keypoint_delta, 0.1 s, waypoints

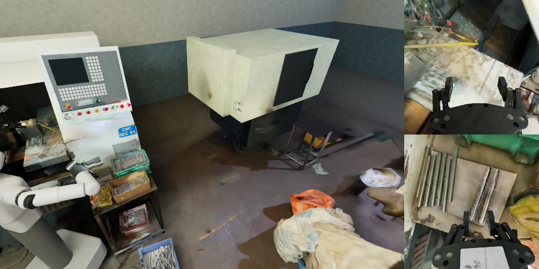R -869 1247 1113, 18 87 45, 75 17 -64, 26. L -1362 845 1245, 41 58 70, 86 0 -50, 68. Camera 1383, 0 60 80, 100 0 0

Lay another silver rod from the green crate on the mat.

R542472518469498502491495521 L500500500504500498496500502
